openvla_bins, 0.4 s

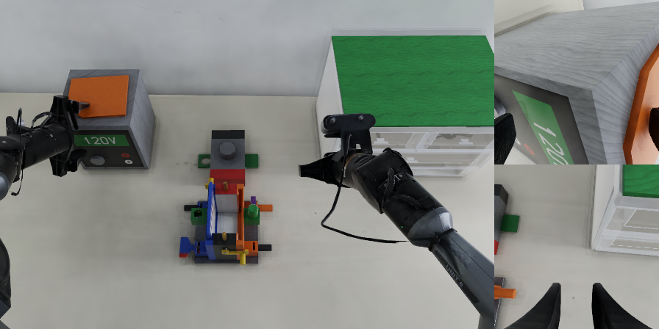R 167 0 747, -5 -8 100, 100 -5 5, 22. L -359 -76 855, 19 -31 93, 18 -92 -35, 99. Camera 865, 0 -51 -86

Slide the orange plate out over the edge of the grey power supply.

128 128 128 128 128 128 56 146 133 127 128 127 127 254
